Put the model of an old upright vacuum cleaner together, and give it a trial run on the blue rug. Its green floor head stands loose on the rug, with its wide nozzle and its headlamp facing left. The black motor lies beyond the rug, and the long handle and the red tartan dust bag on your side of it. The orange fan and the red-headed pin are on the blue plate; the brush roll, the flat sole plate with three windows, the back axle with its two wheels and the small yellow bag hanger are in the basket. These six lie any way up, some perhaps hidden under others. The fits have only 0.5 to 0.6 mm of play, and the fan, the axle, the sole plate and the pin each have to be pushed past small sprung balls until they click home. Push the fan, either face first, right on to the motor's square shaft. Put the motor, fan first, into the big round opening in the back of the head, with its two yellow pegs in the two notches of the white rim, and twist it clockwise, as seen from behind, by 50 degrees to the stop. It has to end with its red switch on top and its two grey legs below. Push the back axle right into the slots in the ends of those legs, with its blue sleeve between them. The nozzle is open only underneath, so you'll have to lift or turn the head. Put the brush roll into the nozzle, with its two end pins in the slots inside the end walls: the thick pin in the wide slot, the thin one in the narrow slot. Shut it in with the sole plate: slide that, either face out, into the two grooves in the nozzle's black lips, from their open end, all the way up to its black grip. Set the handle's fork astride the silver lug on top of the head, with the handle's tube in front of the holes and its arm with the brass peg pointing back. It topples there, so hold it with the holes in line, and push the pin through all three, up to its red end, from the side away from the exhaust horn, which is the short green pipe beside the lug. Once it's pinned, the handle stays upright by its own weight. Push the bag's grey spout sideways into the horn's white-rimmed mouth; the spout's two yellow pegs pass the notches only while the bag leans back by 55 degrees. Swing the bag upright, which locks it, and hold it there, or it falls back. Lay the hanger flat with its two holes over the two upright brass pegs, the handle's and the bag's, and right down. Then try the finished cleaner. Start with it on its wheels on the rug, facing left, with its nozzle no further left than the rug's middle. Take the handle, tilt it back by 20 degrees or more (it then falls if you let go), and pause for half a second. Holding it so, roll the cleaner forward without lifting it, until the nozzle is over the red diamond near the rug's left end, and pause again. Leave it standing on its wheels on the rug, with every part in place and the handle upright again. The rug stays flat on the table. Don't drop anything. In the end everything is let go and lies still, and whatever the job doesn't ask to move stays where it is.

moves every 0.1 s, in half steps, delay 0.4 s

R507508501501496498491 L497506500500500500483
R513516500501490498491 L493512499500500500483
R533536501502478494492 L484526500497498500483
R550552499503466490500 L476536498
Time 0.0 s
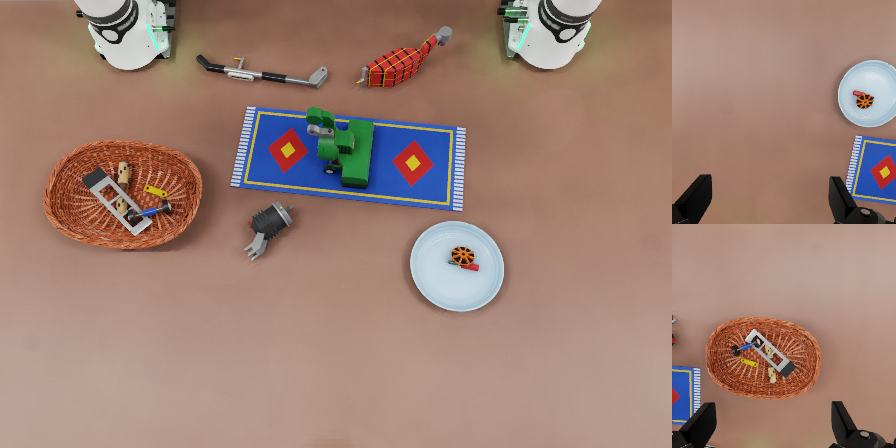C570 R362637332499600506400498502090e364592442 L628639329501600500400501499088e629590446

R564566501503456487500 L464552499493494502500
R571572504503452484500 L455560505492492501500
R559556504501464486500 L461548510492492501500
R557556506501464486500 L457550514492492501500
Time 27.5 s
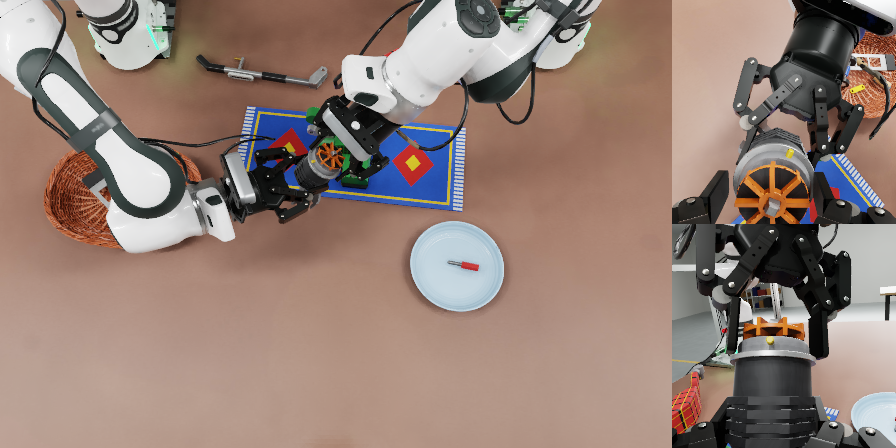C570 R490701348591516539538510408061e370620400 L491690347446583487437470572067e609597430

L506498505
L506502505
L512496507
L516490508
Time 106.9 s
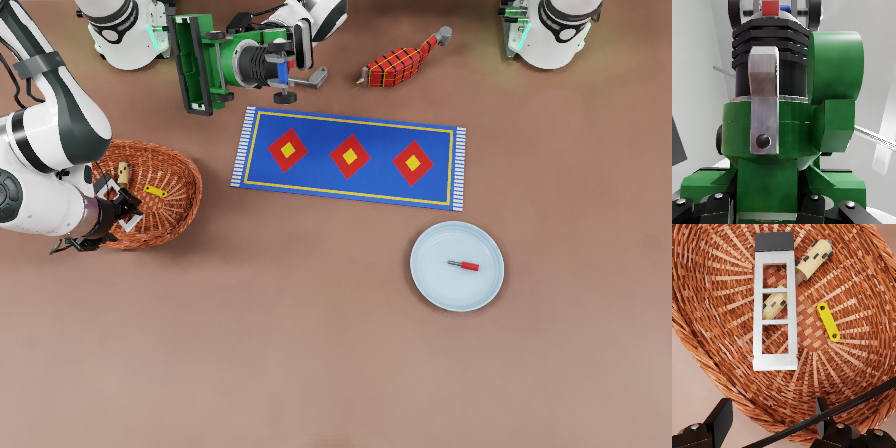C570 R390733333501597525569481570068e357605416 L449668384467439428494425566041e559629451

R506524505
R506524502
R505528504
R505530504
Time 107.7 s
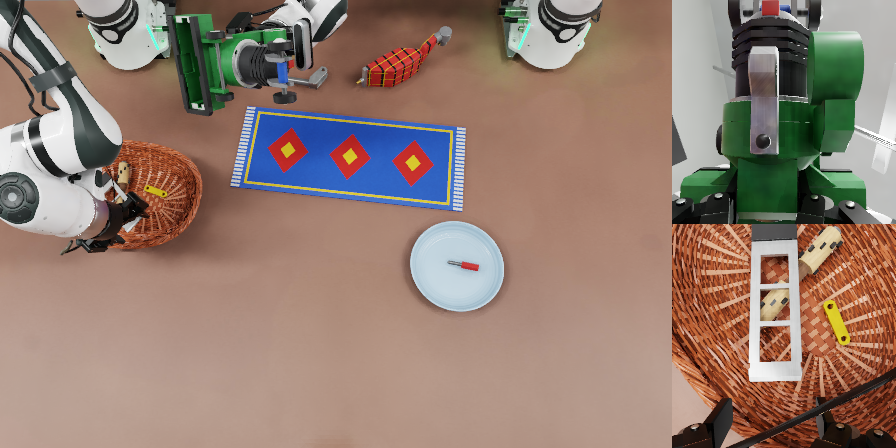C570 R389741335502597524569482570068e358606414 L449668384466439428494425566041e559629451

R510508500498500493500
R507508501498502493500
R506508502499500494500
R505506504
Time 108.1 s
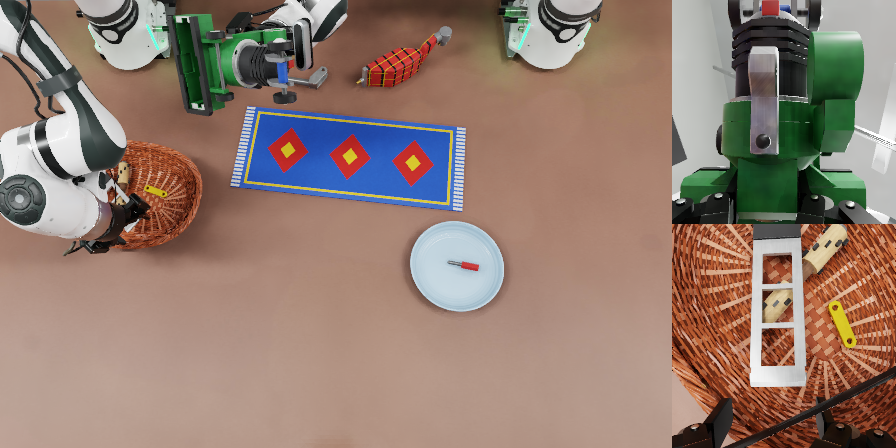C570 R389743335500597524569483571068e359607413 L449668384466439428494425566041e559629451

R503504505
R503504505
R502502507
R502502504
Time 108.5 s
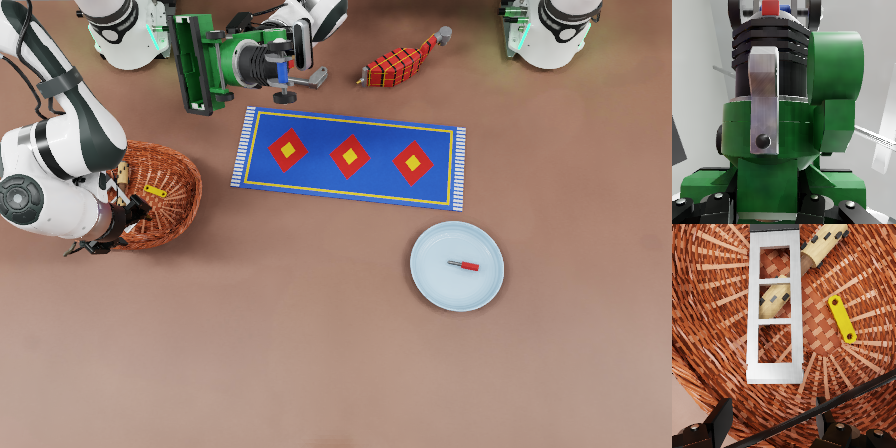C570 R390744335502597523569482570068e360607413 L449668384466439428494425566041e559629451

hold
hold
hold
hold
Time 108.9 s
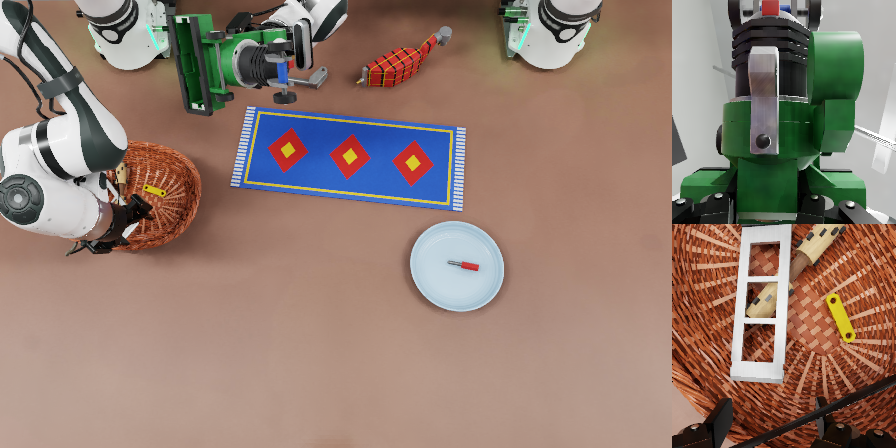C570 R390745335503597523569481570068e360607413 L449668384466439428494425566041e559629451

R496454489
R495410478
R492368468
R492340462
R493374474
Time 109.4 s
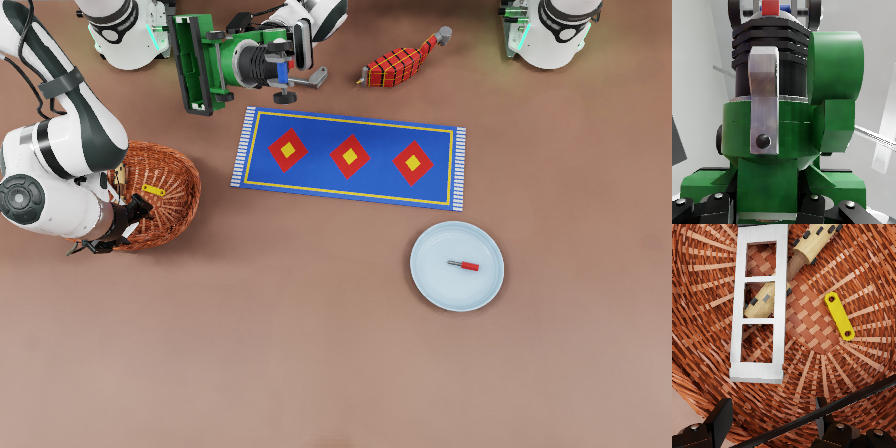C570 R390745335503597523569481570068e360607414 L449668384466439428494425566041e559629451

R494420488
R494464498
R496488502
R496492502
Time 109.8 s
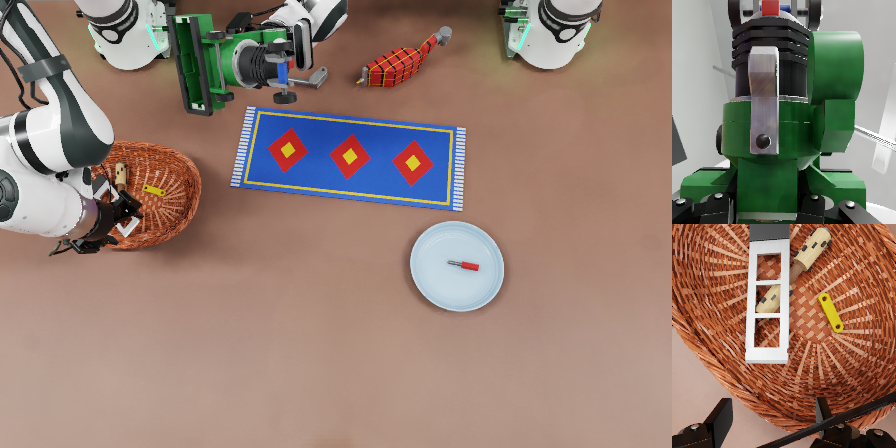C570 R390730331503597523569481570068e361604417 L449668384466439428494425566041e559629451

R496492502
R496492499
R498494496
R499494494
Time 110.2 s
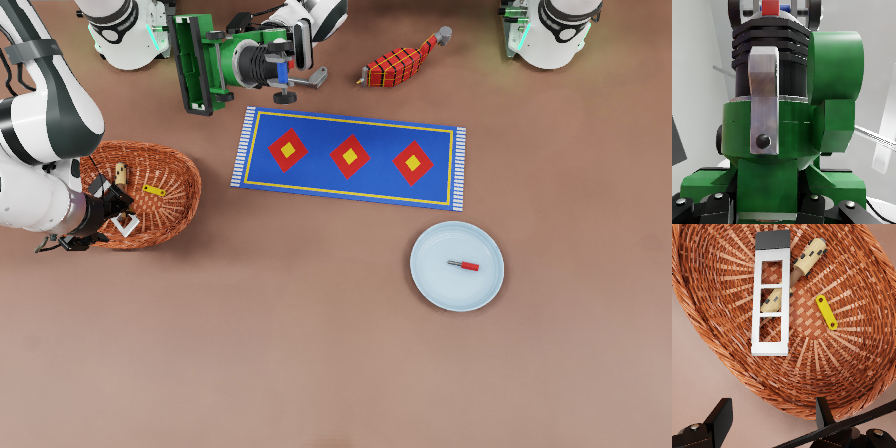C570 R390724330502598522568482571068e362602421 L449668384466439428494425566041e559629451

R499496494
R501500496
hold
R500504497
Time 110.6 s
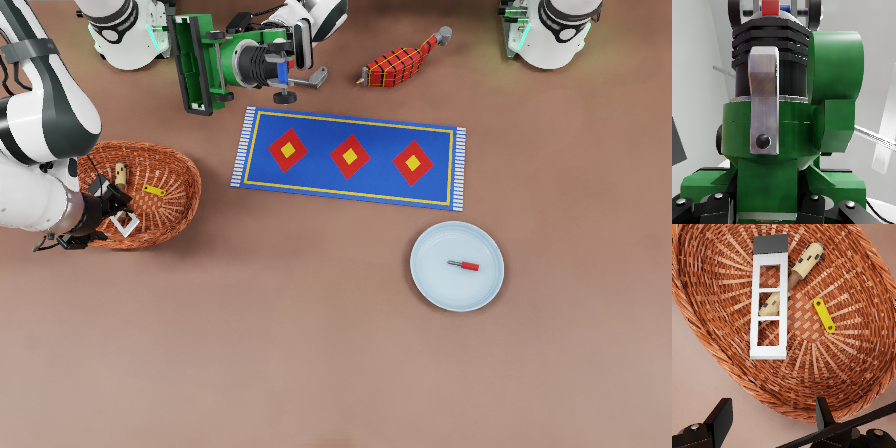C570 R389723331503597523569481570068e361602421 L449668384466439428494425566041e559629451

R500504497
hold
hold
hold
hold
